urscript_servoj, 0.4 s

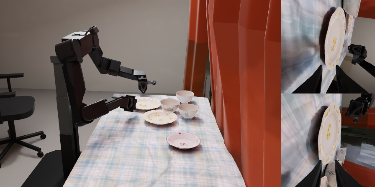R joints -19 26 57 -102 68 24 -17, 338 46 69, 31 86 -41, 12 40 91, 24. L joints 8 -45 -13 67 111 -15 -80, 366 344 58, 16 -88 -45, 7 -44 89, 24. Camera 566 -1766 813, -10 93 -34, 99 10 0
servoj([-0.3305, 0.4466, 0.9878, -1.7778, 1.1905, 0.4209, -0.2900]) # right
rq_move(195) # right
servoj([0.1419, -0.7933, -0.2244, 1.1671, 1.9400, -0.2534, -1.4031]) # left
rq_move(193) # left

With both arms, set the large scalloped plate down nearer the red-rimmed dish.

servoj([-0.3477, 0.3300, 1.0266, -1.5902, 1.2270, 0.3671, -0.2884]) # right
rq_move(192) # right
servoj([0.1849, -0.7438, -0.3615, 1.1220, 1.9390, -0.2885, -1.3060]) # left
